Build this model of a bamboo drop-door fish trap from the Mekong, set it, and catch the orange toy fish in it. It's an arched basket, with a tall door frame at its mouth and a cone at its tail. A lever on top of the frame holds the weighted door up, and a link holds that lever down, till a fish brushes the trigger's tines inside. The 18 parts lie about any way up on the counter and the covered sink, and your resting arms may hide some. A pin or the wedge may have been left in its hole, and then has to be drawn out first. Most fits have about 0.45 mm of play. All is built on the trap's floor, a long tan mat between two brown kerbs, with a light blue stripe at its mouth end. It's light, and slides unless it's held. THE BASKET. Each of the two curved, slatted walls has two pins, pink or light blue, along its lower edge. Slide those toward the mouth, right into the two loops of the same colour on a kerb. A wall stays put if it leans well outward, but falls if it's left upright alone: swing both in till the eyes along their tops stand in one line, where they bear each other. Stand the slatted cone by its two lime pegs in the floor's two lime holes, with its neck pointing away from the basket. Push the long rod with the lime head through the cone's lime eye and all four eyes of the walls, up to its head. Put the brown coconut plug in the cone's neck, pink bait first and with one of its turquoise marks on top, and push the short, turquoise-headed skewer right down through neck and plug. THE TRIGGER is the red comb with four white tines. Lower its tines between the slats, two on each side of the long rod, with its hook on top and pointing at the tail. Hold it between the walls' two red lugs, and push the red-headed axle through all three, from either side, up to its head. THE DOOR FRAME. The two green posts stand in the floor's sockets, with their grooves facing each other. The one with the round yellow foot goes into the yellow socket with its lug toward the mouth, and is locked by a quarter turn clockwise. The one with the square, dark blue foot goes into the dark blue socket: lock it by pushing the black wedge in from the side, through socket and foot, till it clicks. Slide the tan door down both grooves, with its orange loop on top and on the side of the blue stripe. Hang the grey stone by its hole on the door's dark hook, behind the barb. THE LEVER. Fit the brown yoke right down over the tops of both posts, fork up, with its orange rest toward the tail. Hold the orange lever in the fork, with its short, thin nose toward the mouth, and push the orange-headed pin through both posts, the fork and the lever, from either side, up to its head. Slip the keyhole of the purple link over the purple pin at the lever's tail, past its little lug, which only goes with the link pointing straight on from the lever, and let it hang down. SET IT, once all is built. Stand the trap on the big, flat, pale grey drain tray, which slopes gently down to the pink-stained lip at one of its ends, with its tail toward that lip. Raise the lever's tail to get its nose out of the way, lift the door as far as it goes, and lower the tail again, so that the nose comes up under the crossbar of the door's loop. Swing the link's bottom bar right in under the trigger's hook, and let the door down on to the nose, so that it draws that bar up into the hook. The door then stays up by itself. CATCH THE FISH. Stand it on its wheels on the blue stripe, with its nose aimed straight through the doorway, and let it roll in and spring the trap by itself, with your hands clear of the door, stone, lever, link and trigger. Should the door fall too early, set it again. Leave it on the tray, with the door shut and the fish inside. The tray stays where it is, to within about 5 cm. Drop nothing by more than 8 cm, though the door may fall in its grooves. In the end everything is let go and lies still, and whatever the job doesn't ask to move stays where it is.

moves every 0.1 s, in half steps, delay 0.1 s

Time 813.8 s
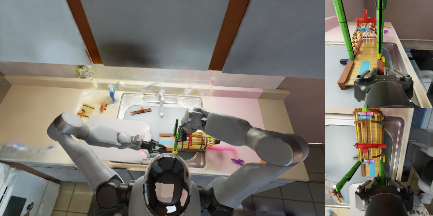C558 R522760358475597500499500400019e592635303 L508798357587549498499499400019e391686342

R502514500
R500512498
R500512498
R500512500
R500514500
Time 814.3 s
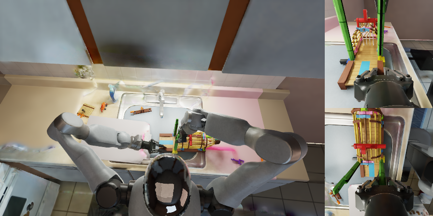C558 R522762357475597500499499400019e592636304 L508798357587549498499499400019e391686342

R500514500
R500514502
R500514502
R500514500
R500514500
